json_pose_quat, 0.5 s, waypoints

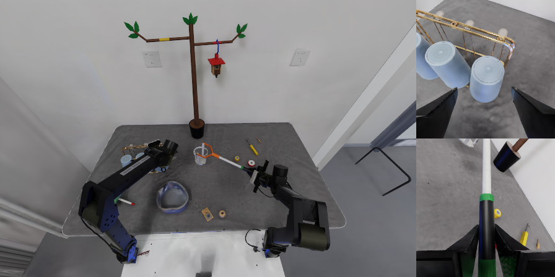R 343 -273 107, 72 50 -48, 69 -44 58, 20. L 402 213 170, 60 36 -71, 50 -87 -2, 76. Camera -125 -22 880, 68 -3 -73, -4 -100 1
{"right": {"position": [0.343, -0.273, 0.107], "rotation": [0.029, 0.678, 0.529, 0.510], "gripper": 0.020}, "left": {"position": [0.402, 0.213, 0.170], "rotation": [0.105, -0.895, -0.236, -0.363], "gripper": 0.076}}

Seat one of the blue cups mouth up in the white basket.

{"right": {"position": [0.356, -0.285, 0.070], "rotation": [0.094, 0.654, 0.535, 0.526], "gripper": 0.000}, "left": {"position": [0.402, 0.215, 0.171], "rotation": [0.106, -0.894, -0.237, -0.364], "gripper": 0.077}}
